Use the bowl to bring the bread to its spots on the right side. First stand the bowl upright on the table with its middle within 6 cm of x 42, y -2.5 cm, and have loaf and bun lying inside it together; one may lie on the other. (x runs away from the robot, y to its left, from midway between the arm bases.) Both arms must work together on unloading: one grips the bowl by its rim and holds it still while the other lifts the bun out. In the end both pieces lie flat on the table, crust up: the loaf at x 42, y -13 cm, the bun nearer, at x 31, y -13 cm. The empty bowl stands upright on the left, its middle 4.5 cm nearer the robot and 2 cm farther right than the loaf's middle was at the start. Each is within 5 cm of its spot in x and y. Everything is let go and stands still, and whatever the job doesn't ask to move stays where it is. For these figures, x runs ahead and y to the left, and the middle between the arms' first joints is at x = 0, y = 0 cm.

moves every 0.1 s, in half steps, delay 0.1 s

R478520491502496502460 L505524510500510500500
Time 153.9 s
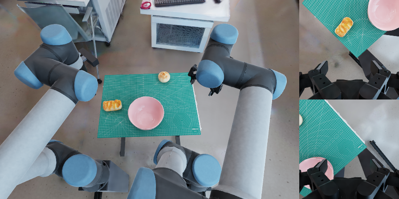C561 R556665353500600497574498433085 L430662352500600498574498433085

R459540482504494506460 L511548521500520500500
R426570468507488510460 L520586537500538500500
R400596457511486513490 L527618552500550500500
R381614448513482517462 L531642562502560500500
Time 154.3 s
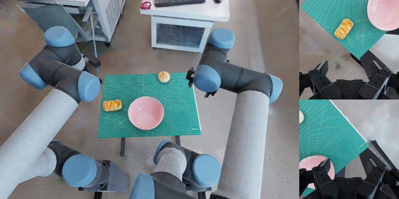C561 R552668352498600499576501435067 L431667355501600498569498428085

R369626443515480517477 L535656566502566500500
R365632439515480519490 L534664568502570500500
R361634439515480519491 L535668566502572500500
R367642441515480519500 L531672560500572500500
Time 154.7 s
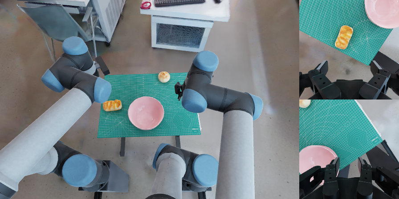C561 R537682346492600505580510441037 L436684363501600500548499412085

R373650447515478519500 L529676554500572500500
R392648458511484515500 L522664539500554502500
R411646471507488510500 L515652527500538502500
R437620481504492506500 L507620512500522502500
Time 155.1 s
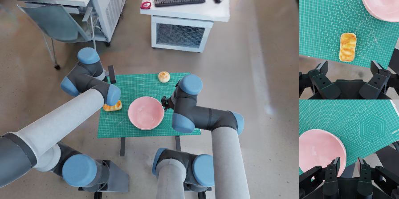C561 R522699340484598510584519449036 L439704370501600500522500402085

R459596488 L504592504500512502500
R474564491 L500562498498506500500
R486540493 L500538496
R492524494 L498522496
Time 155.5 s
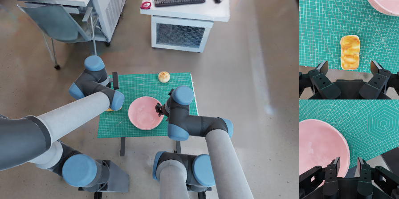C561 R516711339482598511585522451036 L440715372500600501515501401085

R496514494 L498514494
R496510494 L496510494
R498506494 L496508494
R498506494 L496506494
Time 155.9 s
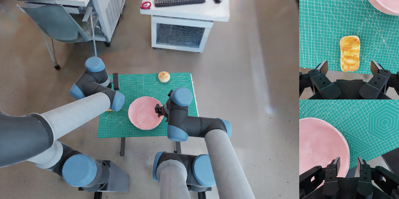C561 R516713339482598511585522451036 L441717372501600500514500401085

R498504496 L498504496
hold
hold
hold
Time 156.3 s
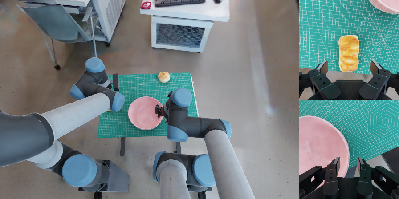C561 R516714338481598511585521451036 L440718371500600499514499401085

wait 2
R496518504 L494526502
R492538508 L488556503
R488554507 L488590503
R485564509 L490616503
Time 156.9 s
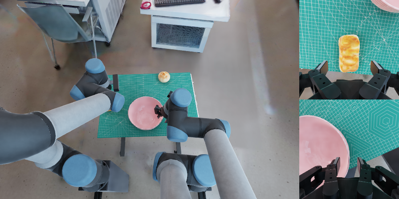C561 R515715338481598511585521451036 L440720372500600499514499401085

R488560507 L492610502
R488552505 L496598500
R492540504 L496574500
R494530502 L498556500
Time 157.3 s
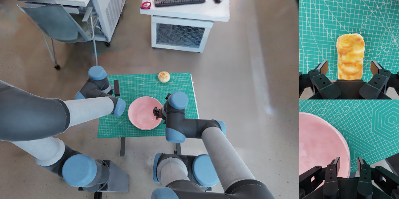C561 R513722339481598511585522451036 L439733372500600499514499401085

R496522502 L498538500
R498514502 L500526500
R498510502 L500516500
R500506500 L500508500
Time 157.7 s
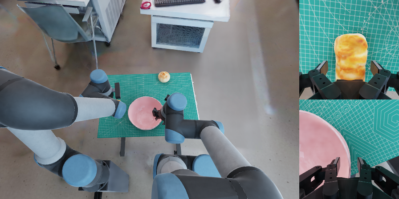C561 R513725340481598511585522451036 L439739372500600499514499401085

R500502500500500500464 L500504500502498500460
R500500500500500500464 L500500500502500500460
R502498500500500500464 L500498500500500500460
hold
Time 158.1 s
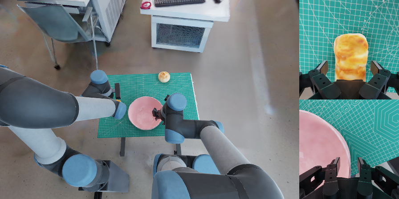C561 R513726340481598511585522451030 L438739372500600500515500401078

R502498500500500500475 L500496500500500500460
R502498500500500500490 L500496500500500500460
R500498500500500500493 L502496502500500500460
R500498500500500500493 L502496502500500500460
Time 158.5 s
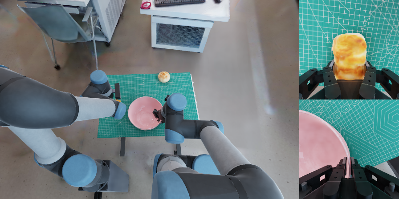C561 R513726340481598511585521451008 L438739372500600500515499401049

R500498500500500500493 L502498502500500500460
hold
hold
hold
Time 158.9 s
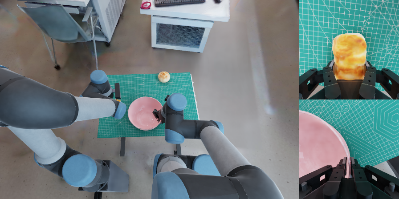C561 R513726339481598510585521451008 L438739372500600499515499401049

hold
R503482514 L500476500
R505466526 L500454500
R512466567 L500414500
R519472603 L500382500
R523484627 L498360500
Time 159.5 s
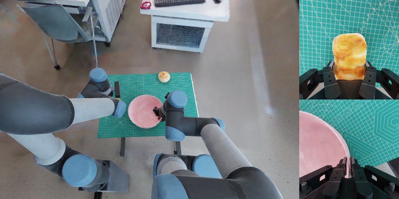C561 R513723343481598511585521451008 L439734372500600500515499401049

R525492642 L498348498
R521506623 L498356498
R517516601 L498370498
R512524569 L498400498
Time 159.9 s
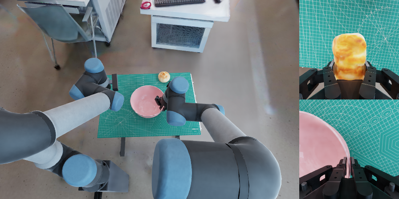C561 R516721358481598510585521451008 L439717372500600500515500401049

R508528544 L498424498
R505524524 L498452498
R501520514 L498472498
R502514506500500500529 L498486500
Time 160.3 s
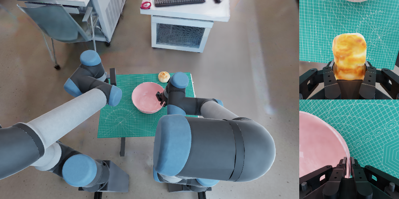C561 R517724364481598510585521451008 L439707372500600500515500401049

R500510504500500500529 L498494500
R500506502500500500529
R500504502500500500529
R500504500500500500521
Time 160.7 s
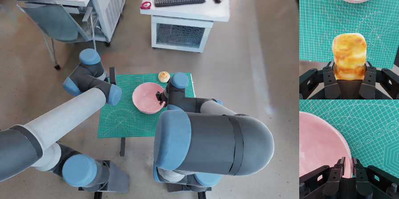C561 R517725365481598511585521451023 L439705372500600500515500401049

R500502500500500500506
hold
hold
hold
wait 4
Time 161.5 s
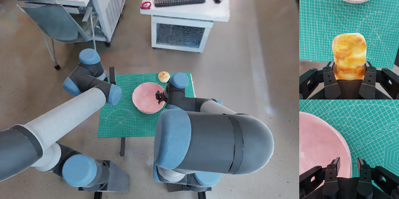C561 R517725365481598511585521451036 L438705372500600500515500401049

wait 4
R504476496
R508452494
R518410497 L530500502500492500490
R524376499 L558500505500482500490
R530380540502502500500 L602502509500470500490
